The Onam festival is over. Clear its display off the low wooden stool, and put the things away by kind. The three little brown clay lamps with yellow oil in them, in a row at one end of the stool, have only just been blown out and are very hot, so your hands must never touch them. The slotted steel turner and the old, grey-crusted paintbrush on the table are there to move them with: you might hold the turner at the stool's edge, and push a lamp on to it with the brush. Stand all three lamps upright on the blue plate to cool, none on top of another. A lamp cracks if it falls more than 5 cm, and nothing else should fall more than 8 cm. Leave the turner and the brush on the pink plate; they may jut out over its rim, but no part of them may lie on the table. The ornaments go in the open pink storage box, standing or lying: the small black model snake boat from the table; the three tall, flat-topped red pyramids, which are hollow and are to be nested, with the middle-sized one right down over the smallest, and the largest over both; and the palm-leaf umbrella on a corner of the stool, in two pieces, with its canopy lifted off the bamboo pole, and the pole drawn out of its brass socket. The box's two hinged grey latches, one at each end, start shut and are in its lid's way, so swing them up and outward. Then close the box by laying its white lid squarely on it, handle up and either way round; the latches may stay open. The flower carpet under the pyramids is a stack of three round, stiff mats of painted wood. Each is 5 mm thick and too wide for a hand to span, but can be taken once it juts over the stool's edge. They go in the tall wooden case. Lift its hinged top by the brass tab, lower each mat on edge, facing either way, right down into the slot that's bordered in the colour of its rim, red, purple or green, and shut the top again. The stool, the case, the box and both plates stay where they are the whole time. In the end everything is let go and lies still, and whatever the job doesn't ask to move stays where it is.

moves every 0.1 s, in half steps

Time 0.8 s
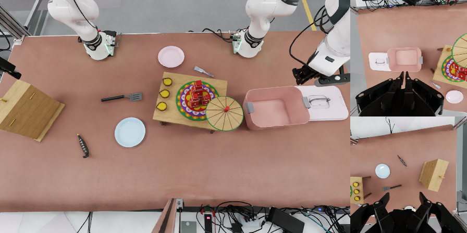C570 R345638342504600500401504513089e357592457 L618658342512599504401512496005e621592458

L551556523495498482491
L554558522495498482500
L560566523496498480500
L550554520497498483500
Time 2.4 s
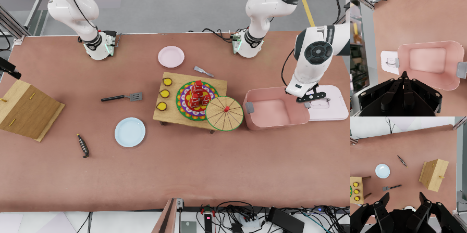C570 R345638342504600500401504513089e357592457 L643698349541591505409541494000e622592457

L548566501499498484500
L551566500497498483500
L557572501498498481500
L547560500498500486500
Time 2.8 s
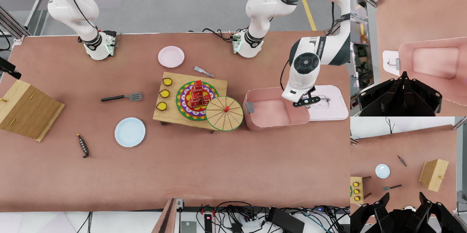C570 R345638342504600500401504513089e357592457 L650708350548588505413548494001e622593452

L547564500498500486500
L549566499496500485500
L555574500497500483500
L556584503497500488500
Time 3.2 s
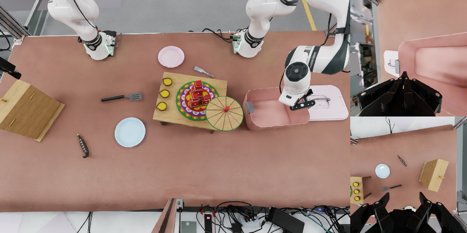C570 R345638342504600500401504513089e357592457 L656718350554584505416555494001e624595446

L557588501498500490500
L543566499
L543558499
L542550496
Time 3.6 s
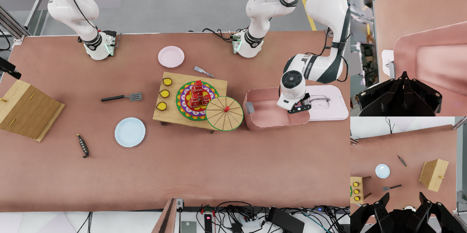C570 R345638342504600500401504513089e357592457 L662730351556582506418557494001e626597439

L545532495
L546518496
L540500495
L534484494
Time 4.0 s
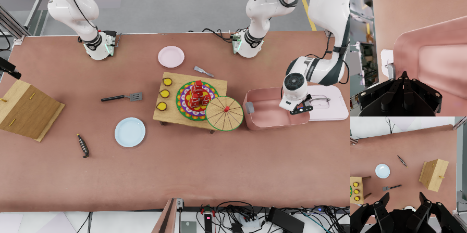C570 R345638342504600500401504513089e357592457 L667734352556582506418557494000e627598436

L526472493
L521464493
L528456493
L534448499
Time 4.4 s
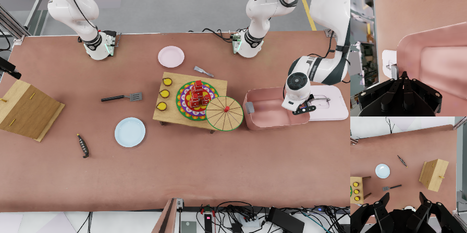C570 R345638342504600500401504513089e357592457 L669732351556582506418557493000e628598437

L546446502
L555448507
L561444507
L563442508
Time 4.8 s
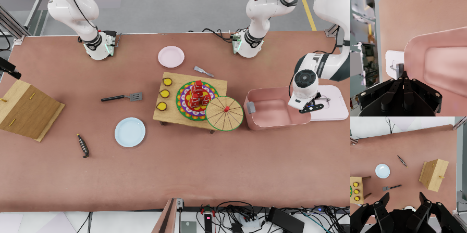C570 R345638342504600500401504513089e357592457 L675727351557582505418557493000e628597440

L539420506
L512400503
L498414504
L491436509
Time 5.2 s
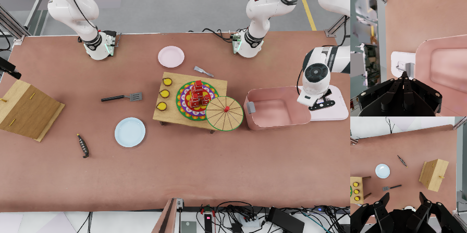C570 R345638342504600500401504513089e357592457 L680717350558581504419558493000e628595445

L488464510
L487484514
L489492514
L489492514
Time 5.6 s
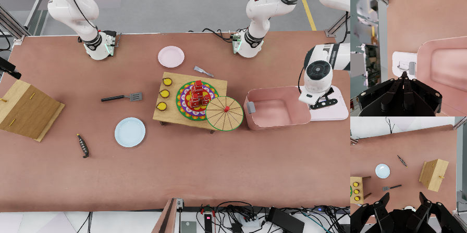C570 R345638342504600500401504513089e357592457 L679715350558582504419558493000e627595447

L490490511
L494490508
L497490505
L500494504
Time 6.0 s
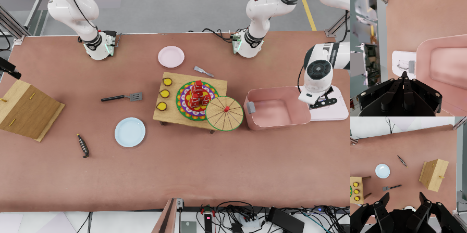C570 R345638342504600500401504513089e357592457 L678714351557582505418557494000e627594448

L500498504
hold
hold
hold
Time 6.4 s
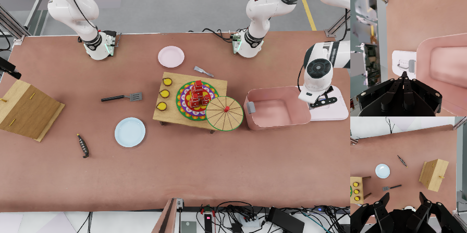C570 R345638342504600500401504513089e357592457 L678714352557582505418557494001e627594449

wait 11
L470506494498500517500
L440510491498500532500
L417510488496500545500
L409504487494502548500
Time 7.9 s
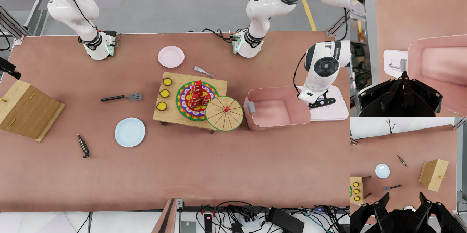C570 R345638342504600500401504513089e357592457 L669717351542591505410542492000e627594449

L403500488493502550500
L401498489493502550500
L399502493493502550500
L399504493494502548500
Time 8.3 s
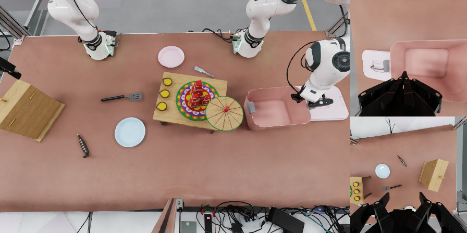C570 R345638342504600500401504513089e357592457 L654718349515599502402515491000e626594451

L400506496494502548500
L400508496494502548500
L402508497493502550500
L403510497493502550500
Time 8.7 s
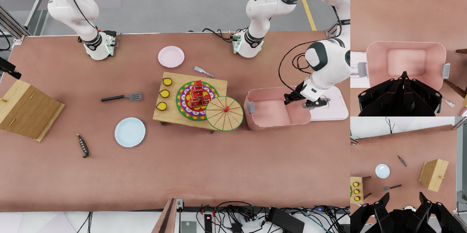C570 R345638342504600500401504513089e357592457 L638718347488599498401488491000e626593451

L404512500496500549500
L404516500498500550500
L402518499500502551500
L402520497500502551500
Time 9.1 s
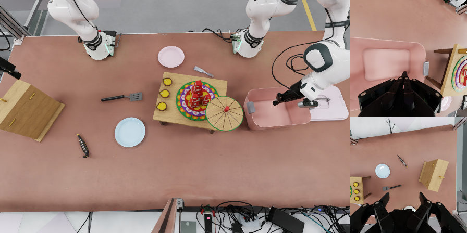C570 R345638342504600500401504513089e357592457 L623719347462592495408461492001e626594449

L409532496500502545500
L417540493501502538500
L429558494503502526500
L436572493503502517500
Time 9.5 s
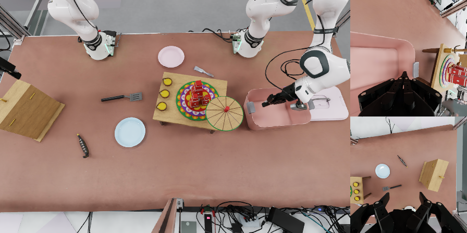C570 R345638342504600500401504513089e357592457 L611724346445583494417444493001e626595444

L445572493503502508500
L452568490
L456548490
L461528490
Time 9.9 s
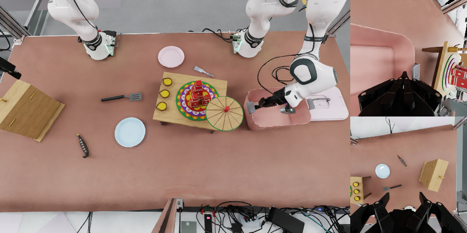C570 R345638342504600500401504513089e357592457 L603732346443582495419442493001e626598438

L469506490
L478492489
L482484491
L484476492
